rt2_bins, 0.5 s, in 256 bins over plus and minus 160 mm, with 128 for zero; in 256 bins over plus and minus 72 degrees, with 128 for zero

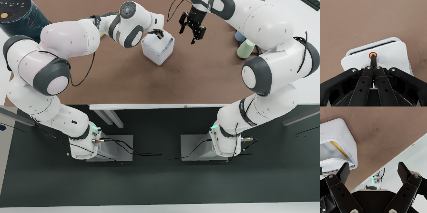R 407 -169 219, -34 29 -89, -80 -59 12, 88. L 481 -37 175, 36 -37 -86, -82 -56 -10, 0. Camera -245 -24 1122, 31 -1 -95, -2 -100 0

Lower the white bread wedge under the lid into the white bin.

0 128 128 128 128 128 128 0 132 124 106 128 128 128 255
